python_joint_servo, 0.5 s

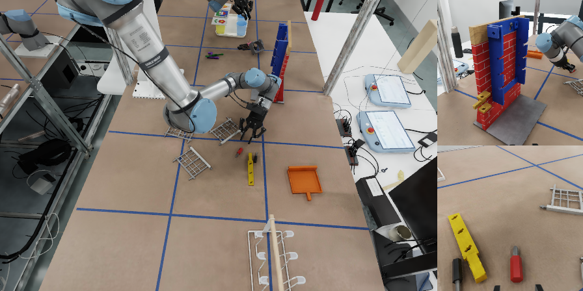R joints 43 -47 70 -129 104 155, 507 -427 40, -36 -67 -64, -88 48 -1, 40. L joints -49 -96 -100 -177 -113 -24, 498 282 276, 41 -76 -50, -88 -47 0, 21. Camera 403 -1124 972, -2 58 -82, 100 6 1
right.servo_j([0.750, -0.827, 1.216, -2.249, 1.812, 2.705])
right.gripper.move(0.040)
left.servo_j([-0.863, -1.684, -1.737, -3.085, -1.981, -0.424])
left.gripper.move(0.021)

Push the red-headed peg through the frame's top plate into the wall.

right.servo_j([0.749, -0.878, 1.259, -2.241, 1.813, 2.706])
